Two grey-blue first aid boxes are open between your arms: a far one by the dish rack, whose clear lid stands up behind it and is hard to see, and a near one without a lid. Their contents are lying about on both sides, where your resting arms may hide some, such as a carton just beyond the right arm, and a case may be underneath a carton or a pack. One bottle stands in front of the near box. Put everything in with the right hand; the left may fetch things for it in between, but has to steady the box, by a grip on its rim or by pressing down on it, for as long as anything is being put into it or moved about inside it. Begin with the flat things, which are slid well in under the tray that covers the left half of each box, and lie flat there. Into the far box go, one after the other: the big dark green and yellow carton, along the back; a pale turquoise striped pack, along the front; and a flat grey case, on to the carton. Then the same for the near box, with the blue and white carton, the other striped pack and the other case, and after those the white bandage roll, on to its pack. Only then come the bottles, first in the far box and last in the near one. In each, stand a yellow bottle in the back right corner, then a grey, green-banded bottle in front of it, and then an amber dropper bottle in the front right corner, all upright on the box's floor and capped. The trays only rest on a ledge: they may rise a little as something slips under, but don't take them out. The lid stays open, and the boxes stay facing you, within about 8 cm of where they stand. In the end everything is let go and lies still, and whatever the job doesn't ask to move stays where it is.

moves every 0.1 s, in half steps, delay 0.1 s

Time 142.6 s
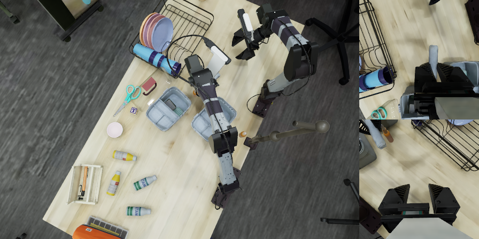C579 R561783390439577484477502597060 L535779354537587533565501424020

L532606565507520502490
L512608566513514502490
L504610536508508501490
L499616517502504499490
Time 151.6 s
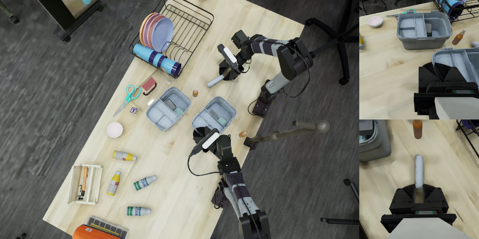C579 R549808366448578464445502584020 L512789296441552562573501568005

R500500500500500500481
R500500500500500500481
R500500500500500500481
R510478484495498497490
R517454467488498492490 L497500497
R521410453487496488490 L496502495
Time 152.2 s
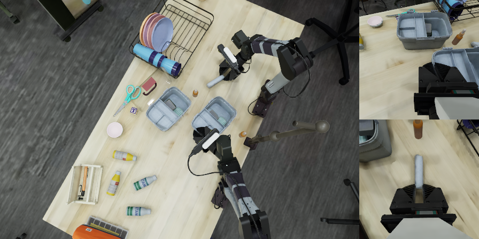C579 R550807365449578463445504584020 L512789296442552563573501568005

R518370448492494488490 L496500495
R518348438498494483490
R525348421498498473490
R530366403500502457490
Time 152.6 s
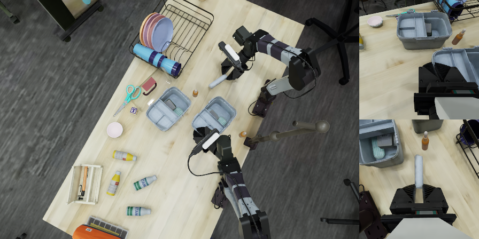C579 R550786357454580462441505581020 L512789296442552563573501568005

R535382396503508448490
R535406394512512443490
R535422399520516441490
R527452406528514444490
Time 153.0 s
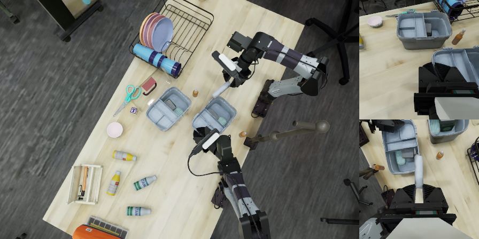C579 R550770341472589463438512577020 L512789296442552563573501568005

R519472418534514450490
R511504436535510457490
R501522449532506467490
R499522472524502479490
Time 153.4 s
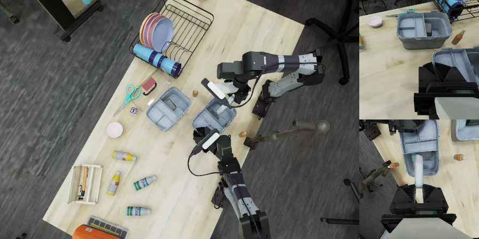C579 R552767322498597475437518575020 L512789296442552563573501568005

R497514484518500490490
R494500500511502498490
R493492504508502503490
R492488507505500506490
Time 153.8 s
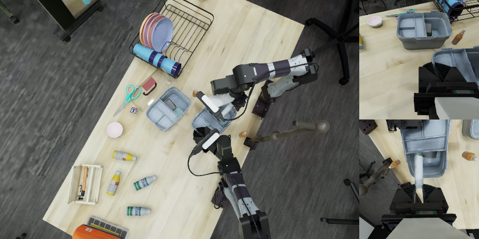C579 R553771318508598482438519576020 L512789296442552563573501568005

R491486505505500506490
R491486505502500506490
R491486505502500506490
R494490505
